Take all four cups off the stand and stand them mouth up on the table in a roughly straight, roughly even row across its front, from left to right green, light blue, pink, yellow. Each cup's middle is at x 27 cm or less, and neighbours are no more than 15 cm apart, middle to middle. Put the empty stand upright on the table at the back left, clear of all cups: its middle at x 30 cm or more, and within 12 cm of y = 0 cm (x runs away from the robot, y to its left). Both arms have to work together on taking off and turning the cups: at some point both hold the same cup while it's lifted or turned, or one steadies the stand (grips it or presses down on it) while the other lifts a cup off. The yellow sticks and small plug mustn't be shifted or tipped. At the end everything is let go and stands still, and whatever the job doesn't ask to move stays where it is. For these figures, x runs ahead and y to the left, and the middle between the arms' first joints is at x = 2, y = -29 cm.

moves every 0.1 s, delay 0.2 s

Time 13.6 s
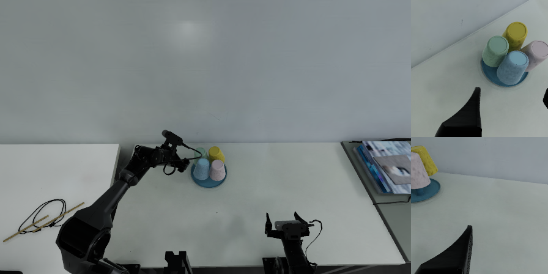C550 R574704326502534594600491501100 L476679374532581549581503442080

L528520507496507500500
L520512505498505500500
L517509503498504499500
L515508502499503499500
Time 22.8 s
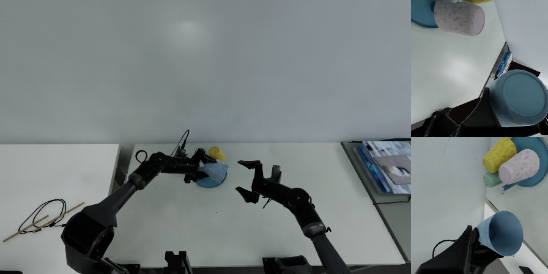C550 R532671351435542564496582442100 L508674358582552526539418542060

R493493503498499505500 L500492498489489486490
R495494502498499504500 L499492498489489485490
R496496501 L499492499490489486490
R497497500 L499492500494493490490
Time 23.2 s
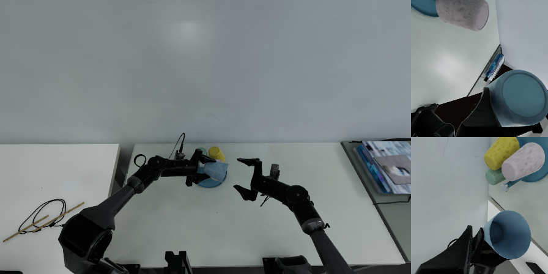C550 R531670353434540563491580440100 L508674358584546529525419553060

R497497499 L499492500498496494490
R497497499 L499492499500499497490
R496497499 L499493498
R496497499 L500493497
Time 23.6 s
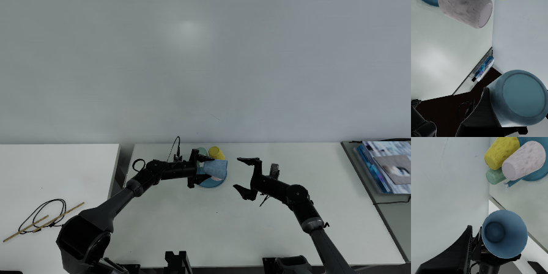C550 R530669353433540563490579440100 L508674358585540533513422561060

R497497499 L499493498
R498497499 L499493498
R497497499 L500493498
R497497499 L499494498
R497497499 L499494498
R497497499 L500493498
R497497499 L499494498
R497497499 L499493498
R497497499 L499493498
R497497499 L500493498
R497497499 L499494498
R497497499 L499494498
R498497500 L500493498
R498498500 L500493498
R498498499 L499493498
R498498499 L500494498
R498498499 L500494498
R498498499 L499493498
R498498499 L499493498
R498498499 L500494498
R498498499 L499494498
R498498499 L499493498
R498499499 L500493497
L499494498
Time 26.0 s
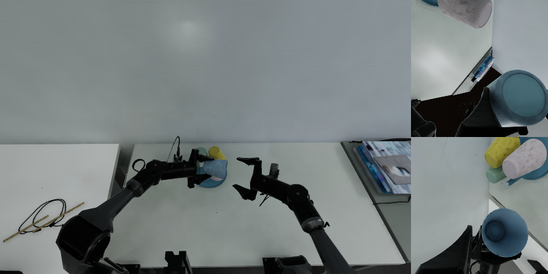C550 R530669353433539563490579440100 L508673358585540534513422561060

L499494498
L500493497
R496501503 L499493498
R491501505501499500500 L499494498
R483502509 L500494498
R477502513502500500500 L499494498
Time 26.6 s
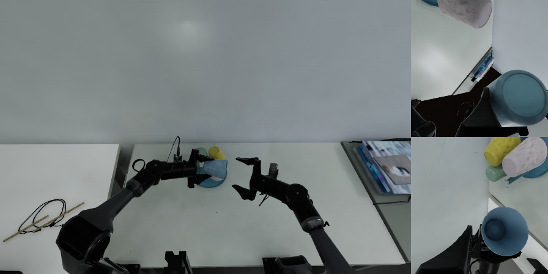C550 R528669352431539561491579439100 L508673358585540534513422561060

R475502514 L499493498
R475501513502501500500 L500493498
R481501511 L500494498
R486500509 L499494498
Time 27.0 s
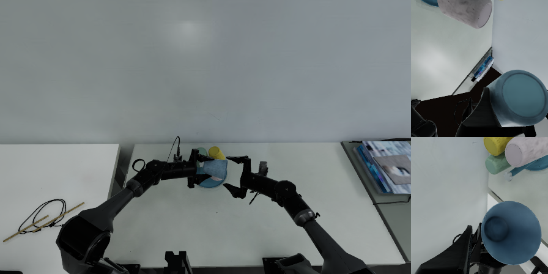C550 R519670355429539559491578438100 L508673358585540534513422561060

R494500506502502499489 L500493497
R499499505502502499489 L500493497
R502499504502502499460 L500494498
R502500503502501498465 L500494498
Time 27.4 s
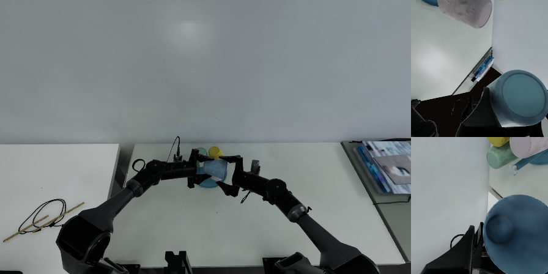C550 R514670356429538559491578438095 L508673358585540534513422561060

R502500503502501498480 L500494497
R503500503502501498483 L499493498
R503500503502501498483 L500493498
R503501503502501498483 L500493498
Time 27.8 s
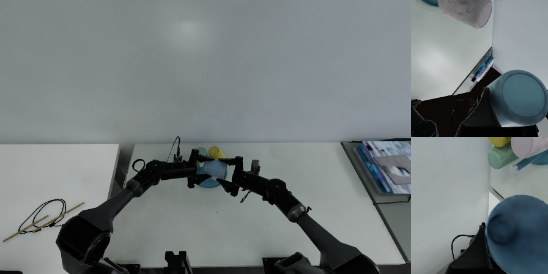C550 R514670356429538559491578439073 L508673358585540534513422561060

R502501503 L499493498
R502500503 L500493498
R503499503501501497490 L500492498500501497490
R503497503501501496490 L500491498500501495490
R503492503500501492490 L500487498499500492490
R503489502499501489490 L500484497498501489490
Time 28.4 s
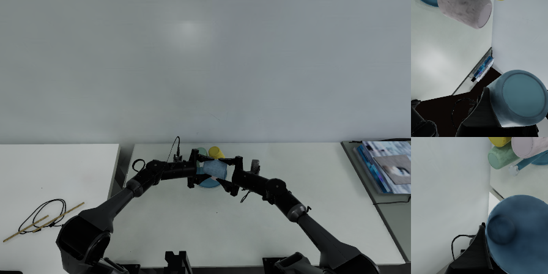C550 R514670357429538559491579439073 L508673358585540534513422561060

R503490502499502490490 L501485496498501489490
R503493501499502492490 L501488496499501491490
R503497501500501495490 L500491497499501494490
R503499501501501497490 L500492497500501496490
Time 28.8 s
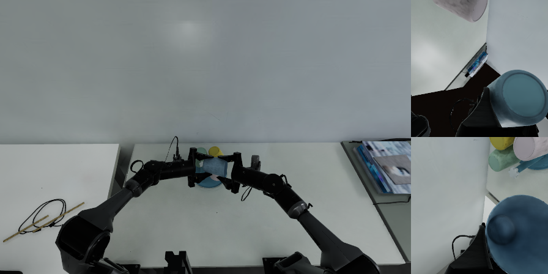C550 R514667357433546559498578437073 L508671359588533534505422562060

R503500501 L500493497
R503501501 L500493497
R502500501 L500493497
R502500501 L500493496500501498523
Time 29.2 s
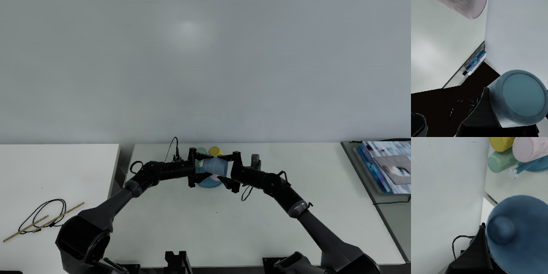C550 R514666357434547558500578437073 L508670359589531534503422563060

R503500501 L500493496500501498523
R510499500 L495494498500501498518
R517498498 L490494500
R523497494502498496490 L486496500503503500500
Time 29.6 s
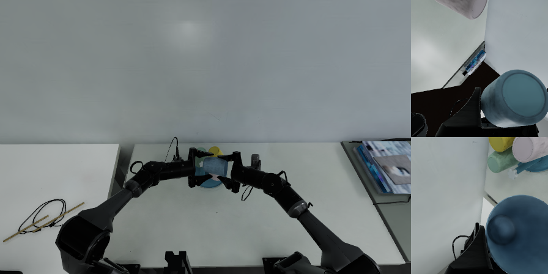C550 R514666357434548558500577437073 L508670359589531534503422563081

R525494491503496494490 L485497498505506502500
R520495488506492488490 L489497496510510507500
R514496487508489484490 L493497494514513510500
R509496486510488480490 L498496495517515513500
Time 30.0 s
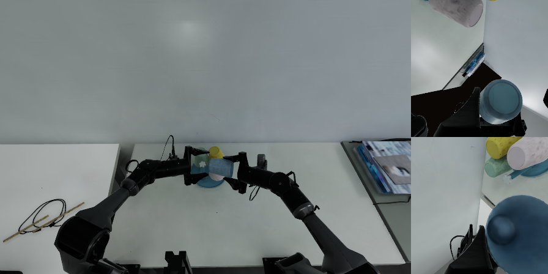C550 R520666355434550556505577437073 L503670361588532534505421561081

R507496485510487479490 L501497497517515514500
R505496483510487479490 L503499500517515514500
R504497481510486479490 L504499501517515515500
R504497481510487479490 L505500503517515515500
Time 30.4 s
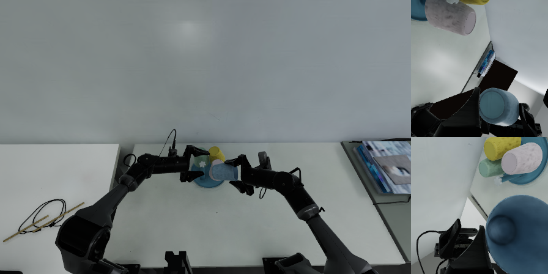C550 R522666351437559551529578445073 L502670361587539528524414545081

R504497482510487479490 L506500504517515515500
R504497483510487480490 L508501503517515515500
R505497483510487480490 L509501503517515515500
R505501483510487480490 L508501504516515515500
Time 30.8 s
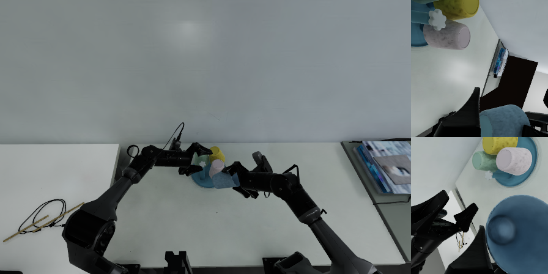C550 R522667344444569546555573459073 L503670364584549525544413524081

R505506484510487480490 L508501504516515516500
R505517485510488480490 L507501504516515516500
R505525485510488480490 L507501505516514516500
R506534485509488481490 L506502504516514515500
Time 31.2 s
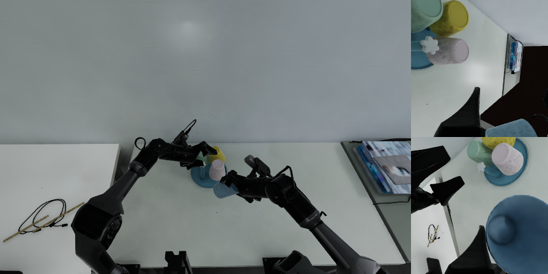C550 R522669337452577543576561476073 L506670367578558523560420501081

R505537488509489483490 L505503505515513514500
R503529493509491488490 L504503503511510511500
R502528495509491489490 L504506503511510511500
R501531495509490488490 L505509503512510512500
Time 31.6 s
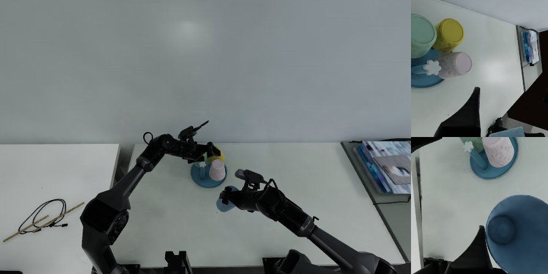C550 R523682330464584541590543492073 L508671370571566523570432479081

R501527496508491489490 L504508502510510511500
R500530498508491489490 L504512504511510511500
R499535499509489487490 L504516505512510512500
R499531500508491489490 L504515504511509510500
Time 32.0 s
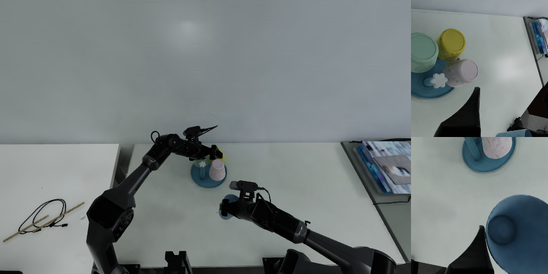C550 R524692327472585543595530504073 L509674372565572525575444464081

R499532501508490487490 L505517507513509511500
R498535502508488486490 L505519509515510511500
R499528502506490489490 L504515508512508509500
R498525502505491491490 L503519508512509510500
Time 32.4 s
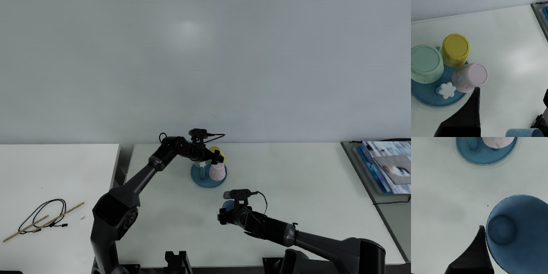C550 R525704326481586547598513516073 L511680374559576527576458450081

R498523502505491492490 L503523507513509512500
R499518502504493494490 L503518505511508510500
R498512501503495497490 L502518504510508510500
R498509501502497499490 L501516504510507509500
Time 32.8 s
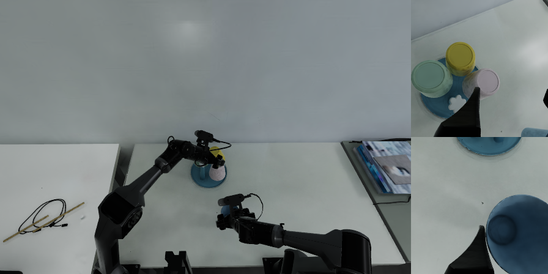C550 R525712326487586549597501525073 L512686376554578531574474438081

R499508501 L501515504510507509500
R499507501 L501512503508505507500
R499504500 L500510502508505507500
R499503500 L500509502508506507500
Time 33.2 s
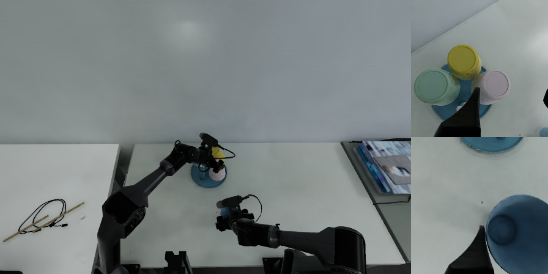C550 R525715327488585550596498526073 L513691378549580535571488430081

R500502500 L500509502508506507500
R500502500 L500508502508506507500
L499508501506505506500
L499508500505504505500
